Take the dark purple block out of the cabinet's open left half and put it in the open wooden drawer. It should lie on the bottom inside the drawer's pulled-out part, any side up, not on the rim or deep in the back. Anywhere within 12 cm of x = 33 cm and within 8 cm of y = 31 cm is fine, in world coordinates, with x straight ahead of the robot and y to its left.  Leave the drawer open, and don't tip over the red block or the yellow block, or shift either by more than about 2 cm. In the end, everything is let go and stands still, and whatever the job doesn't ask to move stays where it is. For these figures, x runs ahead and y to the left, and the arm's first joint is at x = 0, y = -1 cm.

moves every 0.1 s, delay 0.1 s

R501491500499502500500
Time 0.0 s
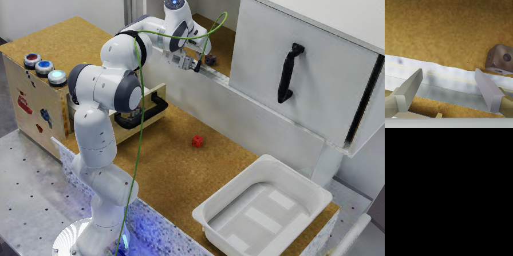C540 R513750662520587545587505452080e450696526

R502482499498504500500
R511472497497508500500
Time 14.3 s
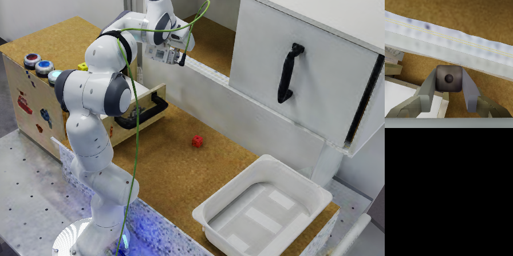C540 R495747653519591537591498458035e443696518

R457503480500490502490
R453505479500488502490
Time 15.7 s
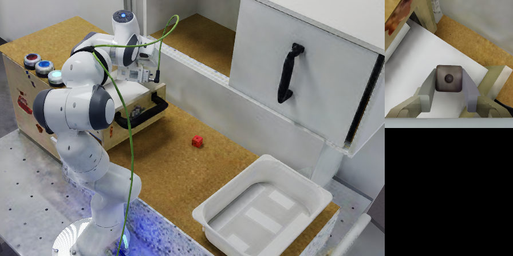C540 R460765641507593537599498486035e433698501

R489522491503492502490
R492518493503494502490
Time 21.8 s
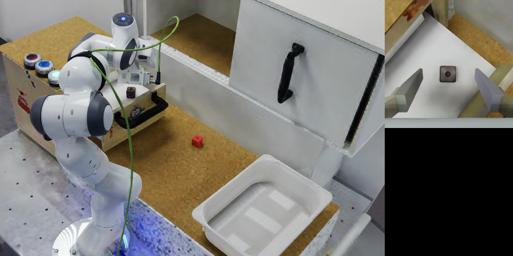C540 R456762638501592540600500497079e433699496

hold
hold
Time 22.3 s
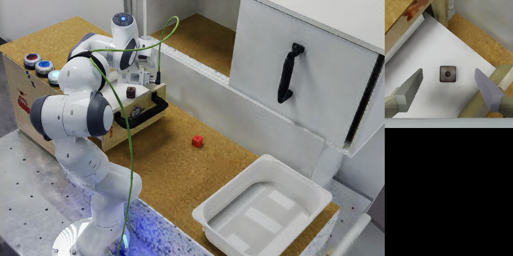C540 R456762638501592540600500497079e433699496

done
